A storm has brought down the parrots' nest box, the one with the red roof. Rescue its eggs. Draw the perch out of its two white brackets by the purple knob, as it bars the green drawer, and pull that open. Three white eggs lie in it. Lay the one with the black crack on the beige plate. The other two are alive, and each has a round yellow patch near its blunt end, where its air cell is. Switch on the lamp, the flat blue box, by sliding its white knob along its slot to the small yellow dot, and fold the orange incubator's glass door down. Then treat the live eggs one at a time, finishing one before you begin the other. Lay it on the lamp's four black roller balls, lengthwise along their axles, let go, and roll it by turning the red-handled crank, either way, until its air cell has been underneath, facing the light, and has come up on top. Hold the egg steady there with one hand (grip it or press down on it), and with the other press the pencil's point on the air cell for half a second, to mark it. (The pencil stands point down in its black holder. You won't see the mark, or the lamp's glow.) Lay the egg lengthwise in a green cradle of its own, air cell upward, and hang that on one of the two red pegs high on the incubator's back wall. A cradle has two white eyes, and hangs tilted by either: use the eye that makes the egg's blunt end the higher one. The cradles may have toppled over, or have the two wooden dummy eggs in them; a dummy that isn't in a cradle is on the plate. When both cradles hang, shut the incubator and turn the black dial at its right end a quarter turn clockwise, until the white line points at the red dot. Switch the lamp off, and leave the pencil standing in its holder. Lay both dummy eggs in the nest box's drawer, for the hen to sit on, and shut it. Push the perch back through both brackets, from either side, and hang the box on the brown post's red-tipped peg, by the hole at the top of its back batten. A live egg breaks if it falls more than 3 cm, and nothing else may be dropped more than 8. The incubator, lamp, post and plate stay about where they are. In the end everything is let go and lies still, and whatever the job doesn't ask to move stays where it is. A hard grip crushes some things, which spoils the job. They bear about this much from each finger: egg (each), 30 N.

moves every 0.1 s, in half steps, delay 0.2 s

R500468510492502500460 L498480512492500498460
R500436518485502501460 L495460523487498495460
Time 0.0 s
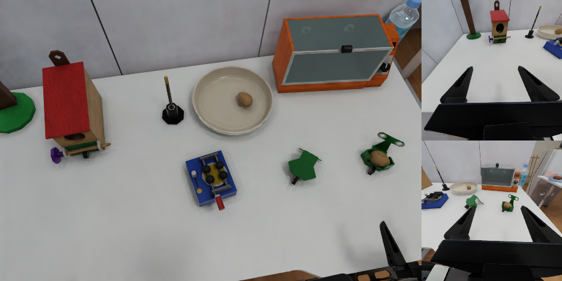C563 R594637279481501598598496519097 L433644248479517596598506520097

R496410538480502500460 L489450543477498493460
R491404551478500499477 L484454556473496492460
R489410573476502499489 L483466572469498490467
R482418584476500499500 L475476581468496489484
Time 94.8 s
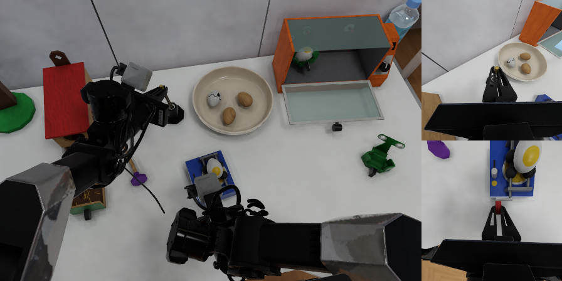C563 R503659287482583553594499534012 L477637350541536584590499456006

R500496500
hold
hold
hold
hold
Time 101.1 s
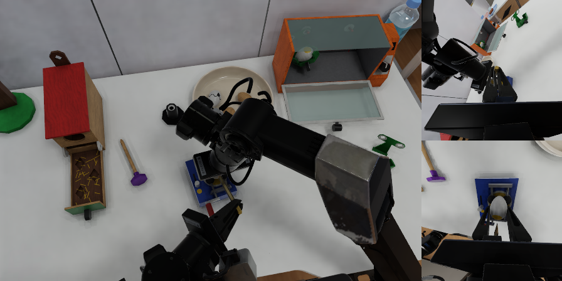C563 R505654308482598513593512534034 L516628283563519575542573446006

L497512505
L498512502
L496510499
L496510499
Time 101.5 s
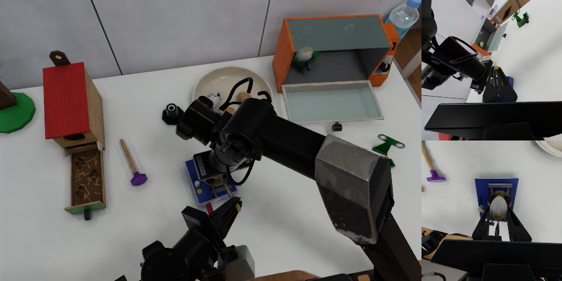C563 R505654308482598513593512534034 L516628284563518575542573447006

L498510500
L498510500
L498508500
L498508500
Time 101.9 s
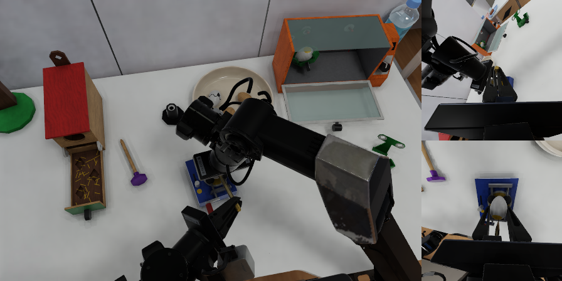C563 R505654308482598513593512534034 L516628284563518575542573447006

L498508500
L498506500
L498506500
L498506500
L498506500
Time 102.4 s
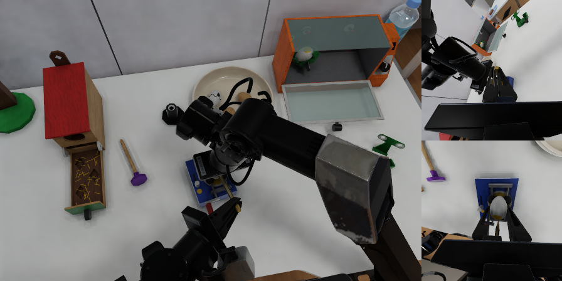C563 R505654308482598513593512534034 L516628284563518575542574447006

L500504500
L500504500
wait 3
L507486477
L514468454
L481460435
L450450428506506491500
L413436445502500482500
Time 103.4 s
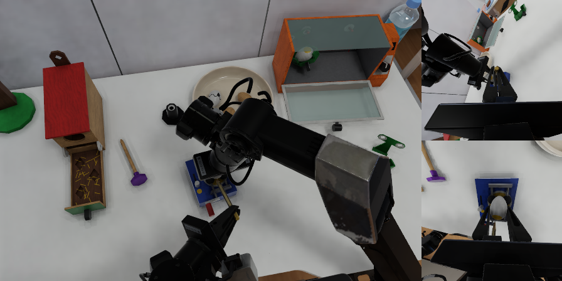C563 R505654308482598513593513534034 L515631280560526576538574445006

L398432462497496477500
R504470499495500513500 L407420515490486469500
R509438496488500528500 L422416561485478462500
R554438507495492523500 L436422601483470464500
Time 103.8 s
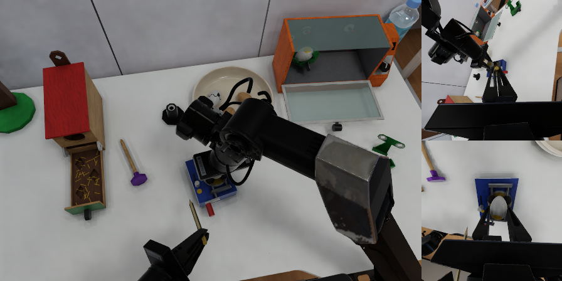C563 R505653307481598511593514534034 L499628271559530575541569440006

R592460517502486511500 L441434616480470467500
R627488516502484498500 L448450630479472471500
R637500518503480496500 L453458639479472473500
R641508519501480494500 L462468645479474475500
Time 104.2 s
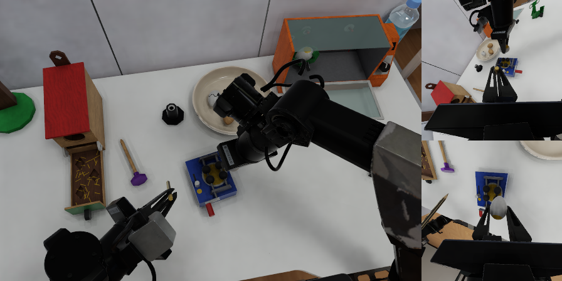C563 R517644309469595506587526542034 L487619288552533579564546439006

R641506521503482496500 L467474646478476477500
R639510519503482496500 L477482642482480480500
R641512519503482496500 L482484637483482482500
R639516519503482496500 L490490627487486483500
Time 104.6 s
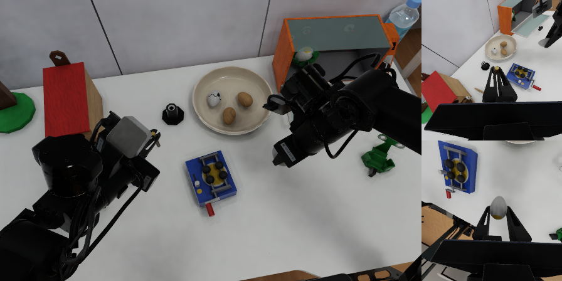C563 R547646313472596503577521560034 L478616317542542580582520446006

R639518519503484495500 L495490622489488483500
R640522517501484494500 L501496613491490486500
R640524517501484494500 L504496607494492489500
R633526518501484496500 L512510578499496494500
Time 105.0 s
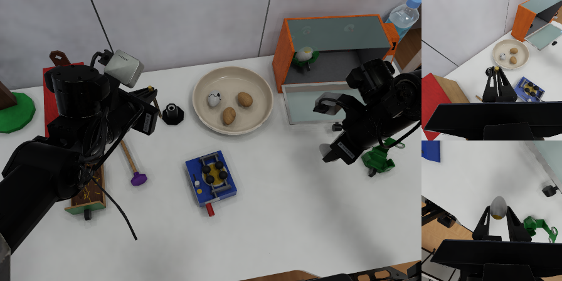C563 R571649316475597502567516573034 L476617336539548579588505453006

R627528518501486496500 L517524555
R601528515501490496500 L520530533505502497500
R579524512500494498500 L520526523507502497500
R541512509 L514506511507502497500
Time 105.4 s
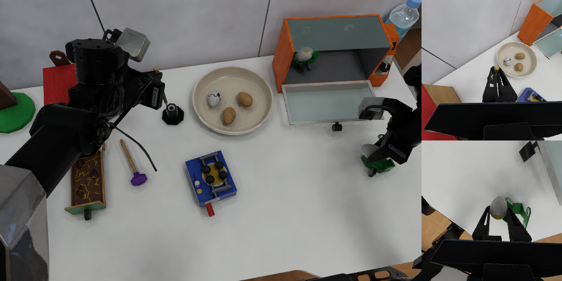C563 R596654319478597499555513582034 L477623349537552577590500457006

R517504506 L513486507509502498500
L511472504511504498500
L512468502511504498500
L510468502511504496500
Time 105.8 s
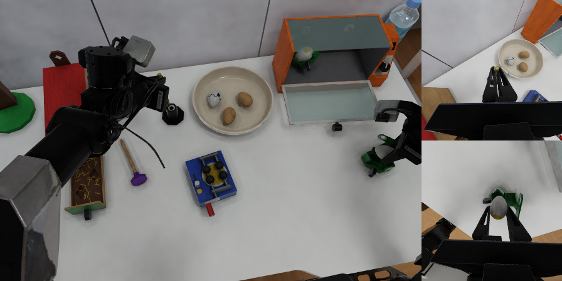C563 R603657320478598498554514583034 L477629351536553577591499458007

L510468502511504496500
L508476502506502499500
L506484501
L504488503
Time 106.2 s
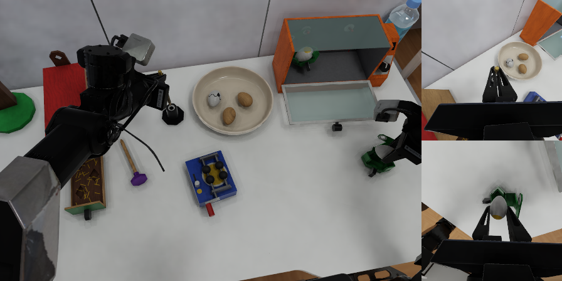C563 R603657320478598498554514583034 L478627351537550578590500457007

L500496500
L500496502
hold
hold
hold
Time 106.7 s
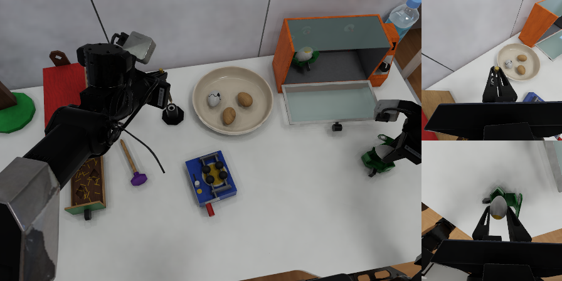C563 R603657320478598498554514583034 L478626351538549579590500457007

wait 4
R499512494504494499500 L500512500496500501500
R497526487507490497500 L500524500493500505500
R497532485502494498500 L500532500495500503500
R496528489 L502536500
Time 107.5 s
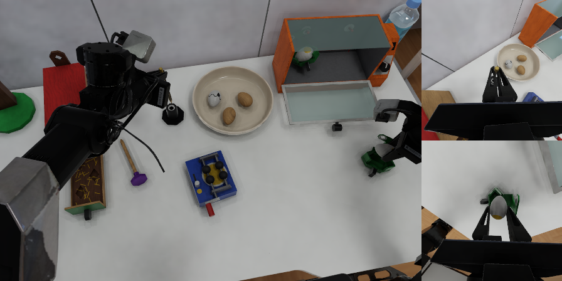C563 R604658321479598502552510585034 L478626351537550578590500457007

R497524495 L500536500
R497516495 L500526498
R497510495 L500522498
R496506497 L500520500
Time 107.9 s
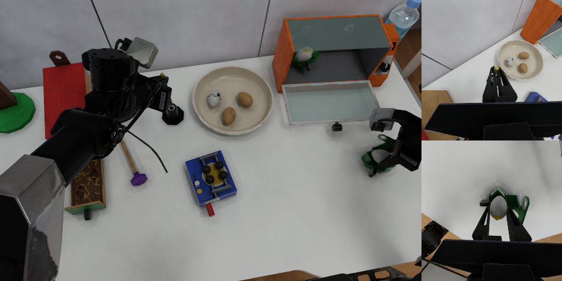C563 R603662319480598502551509586034 L478630351537551578590500457007

R496504497 L502522500
R498504498 L500524500
R498504498 L500524498
R498502498 L500520498
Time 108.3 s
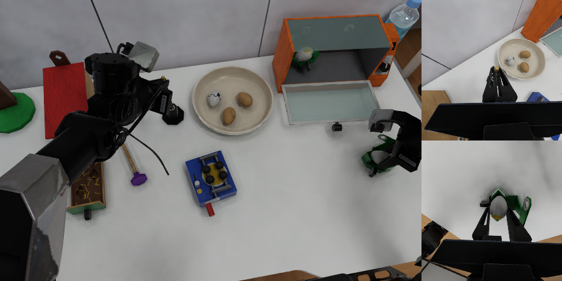C563 R603662319480598502551509586034 L478633352537551578590500457007

R498502498500500500514 L500514498
R498500500500500500511 L500508498
R500500500500500500506 L500506498
L500506498
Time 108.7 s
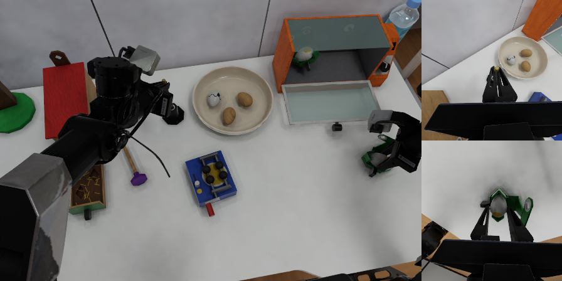C563 R603663319480598501551509586041 L478635352537551577590500457007

L500506500
hold
L500502500498500500524
L500502500498500500524
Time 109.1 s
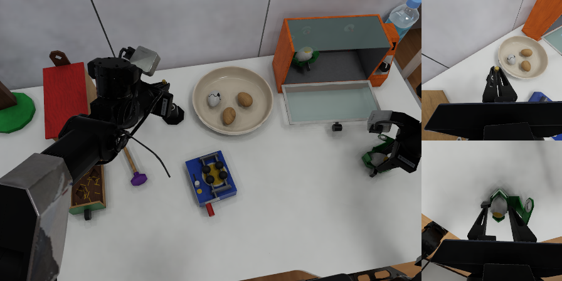C563 R603663319479598501551509586044 L478636352537552577590500457007

L500500500500500500515
hold
hold
hold
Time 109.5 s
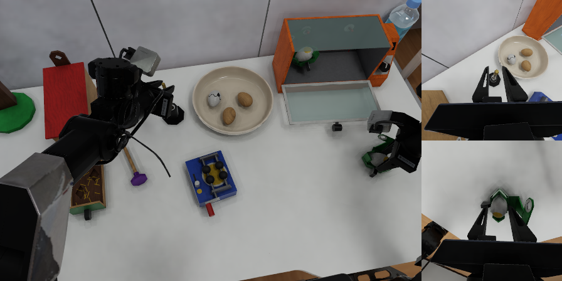C563 R603663319479598501551509586044 L478636352537552577590500457029

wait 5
R500464500 L487480475
R500428500 L474462450
R497430504516522501494 L479452432500498500519
R492450498530542502494 L488448428500496500519
R490476481532548503488 L540492455493490503510
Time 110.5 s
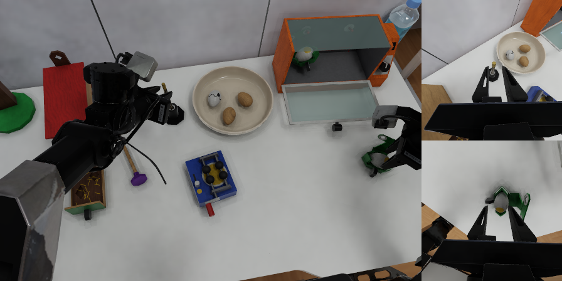C563 R603656318479598502553510584043 L477634346537553576590499456034

R488492477534550503490 L587534483487484505500
R486502477534550505494 L622568503482490507500
R484506476534550505500 L624586514480492506500
R484510476536552503500 L612586521482490507500
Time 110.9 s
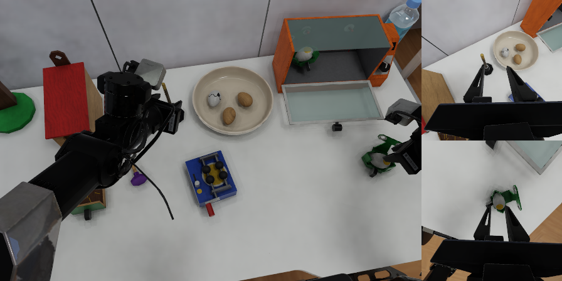C563 R602651317483593532581494559030 L484633339528558577594499466048

R483512476536552503500 L605584524482492507500
R481516474536552503500 L587572524487494505500
R481518476536550503500 L571564523489494506500
R479522475534546505500 L549550518491496504500
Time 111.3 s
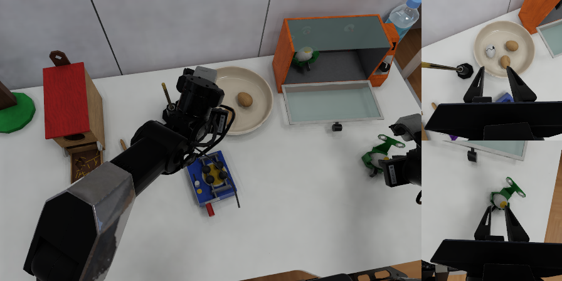C563 R600652314501581558598487517029 L504646343521566572597498474048

R477524475532546505500 L536536516493498503500
R477530475530544504500 L516524510
R474534478528542502500 L507512504
R479534481520534500500 L502506500
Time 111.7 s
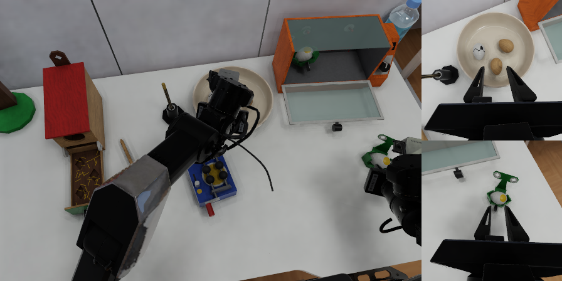C563 R599654311526563573596493472029 L513653346517571569597499477048

R478532487513522499500
R489520494507510497500
R493510496
hold
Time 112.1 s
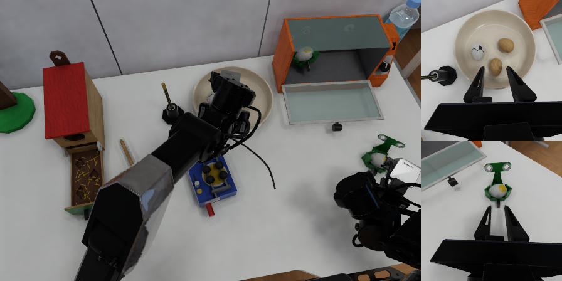C563 R596659308544553573585502448029 L513654347517571568597500477048

hold
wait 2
R512512511500498500500 L504522509502496500495
R524524521500494500500 L508546518502492500495
R534530523 L508560518
